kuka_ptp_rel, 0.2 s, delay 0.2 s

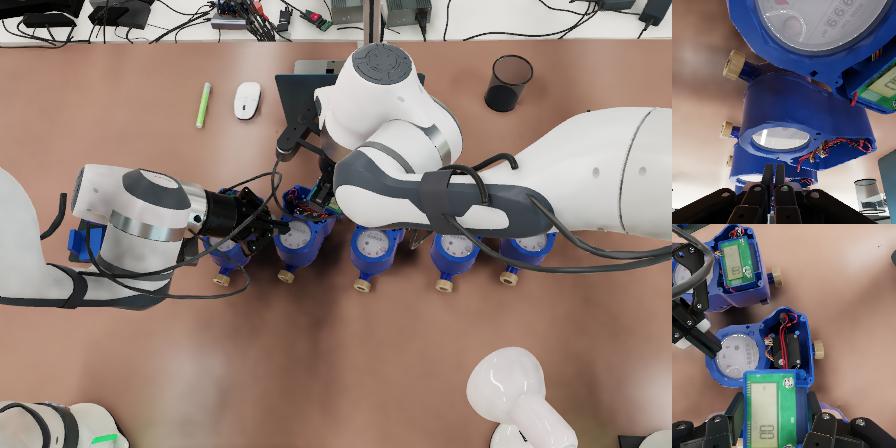R joints 46 30 8 -93 3 136 -14, 426 82 194, 4 25 -97, 91 -42 -7, 52. L joints -24 1 -15 -147 -104 154 -45, 378 169 147, 17 -69 -71, 97 23 1, 4. Camera 10 8 957, 42 7 -90, 5 -100 -5

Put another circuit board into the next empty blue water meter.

R: PTP_REL {A1 -0.02, A2 -0.17, A3 -0.02, A4 -0.34, A5 0.27, A6 0.30, A7 0.15}
R: GRIP(12.4)
L: PTP_REL {A1 0.07, A2 0.85, A3 0.11, A4 0.24, A5 -0.78, A6 -0.17, A7 1.34}
L: GRIP(16.4)
